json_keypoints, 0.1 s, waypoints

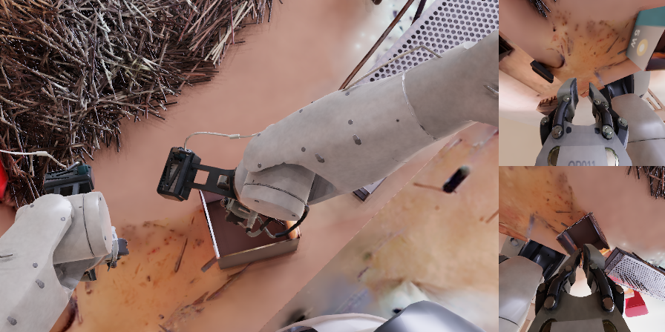R 382 -44 210, 21 20 -96, 68 -74 0, 2. L 402 164 198, 0 0 -100, -31 -95 0, 19. Camera 149 62 1383, 22 -13 -97, -50 -86 0
{"right": {"points": [356.8, -67.9, 324.8, 374.7, -35.9, 210.0, 389.8, -52.4, 209.9]}, "left": {"points": [401.4, 164.5, 317.7, 395.6, 145.2, 197.7, 407.8, 182.6, 197.6]}}

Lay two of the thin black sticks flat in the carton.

{"right": {"points": [355.5, -69.0, 264.5, 375.6, -36.7, 150.3, 389.0, -51.5, 150.2]}, "left": {"points": [401.6, 163.6, 317.8, 395.3, 144.5, 197.8, 407.6, 183.0, 197.9]}}
